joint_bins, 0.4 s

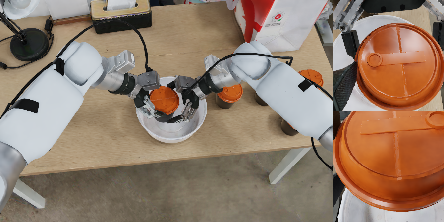R joints 30 59 -66 60 58 -13 -63, 608 4 155, -1 77 -64, 100 1 -1, 97. L joints -51 -65 94 -61 -75 13 63, 608 2 194, 0 -64 -77, -100 0 0, 86. Camera 175 54 1004, 44 -6 -89, -13 -99 0

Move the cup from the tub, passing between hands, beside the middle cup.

134 120 128 129 128 128 118 255 127 136 130 127 131 124 132 117
